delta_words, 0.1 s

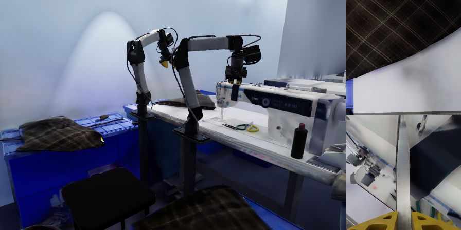R 324 150 1147, 18 72 67, 96 2 -27, 8. L -12 103 1600, 36 89 30, 63 1 -78, 94. Camera 410, 0 28 96, 100 -1 0

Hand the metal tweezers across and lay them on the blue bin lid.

R left 19 up 25 away 13 ccw 4 tipright 1 close 8 L right 12 down 19 near 20 tipnear 2 cw 12 close 11
